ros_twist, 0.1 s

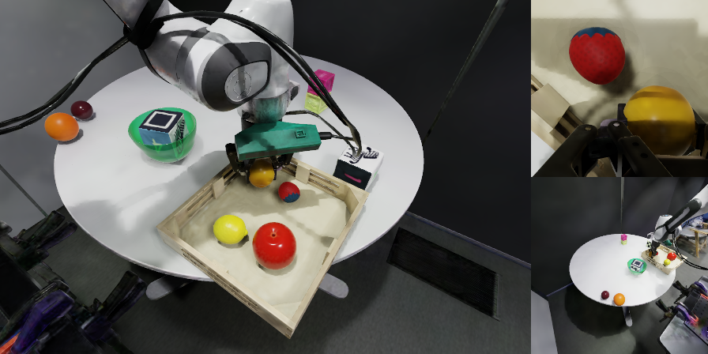R 593 -198 29, 0 0 -100, -72 70 0, 54. Camera 246 -426 462, 59 37 -72, 55 -83 2

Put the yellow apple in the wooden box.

twist: {linear: {x: 0.000, y: 0.000, z: 0.000}, angular: {x: 0.00, y: 0.00, z: 0.00}}
gripper: {position: 0.020}
